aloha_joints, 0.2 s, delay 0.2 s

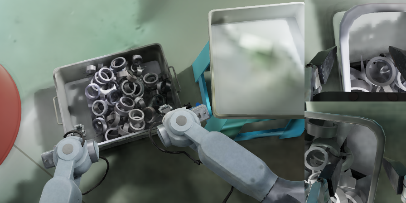R joints -47 76 -17 83 108 27 62, 457 -41 84, 38 4 -93, -89 -27 -37, 59. L joints 67 -70 -15 -92 -112 -24 -58, 426 234 79, 38 3 -92, 92 13 38, 74. Camera 105 61 1195, 36 -5 -93, -15 -99 0
[1.174, -1.228, -0.259, -1.609, -1.948, -0.411, -1.012, 0.73, -0.828, 1.333, -0.295, 1.445, 1.880, 0.477, 1.089, 0.58]

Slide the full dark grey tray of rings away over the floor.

[1.173, -1.226, -0.259, -1.614, -1.948, -0.412, -1.018, 0.70, -0.822, 1.332, -0.297, 1.449, 1.882, 0.480, 1.098, 0.52]
